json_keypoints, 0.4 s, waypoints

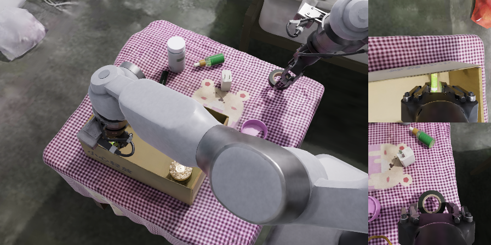R 395 -217 49, 33 0 -95, 1 -100 1, 63. L 674 183 19, 25 0 -97, 97 -1 25, 19. Camera 284 457 869, 27 -43 -86, -85 -53 0
{"right": {"points": [355.9, -216.3, 162.5, 394.7, -175.2, 48.8, 395.4, -258.2, 49.3]}, "left": {"points": [644.4, 183.0, 135.1, 692.9, 182.7, 23.6, 655.4, 183.1, 14.0]}}

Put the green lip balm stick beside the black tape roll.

{"right": {"points": [409.7, -192.7, 196.4, 447.7, -154.2, 83.7, 453.1, -223.8, 83.4]}, "left": {"points": [644.3, 183.8, 135.6, 683.7, 183.6, 21.8, 664.3, 183.8, 16.9]}}
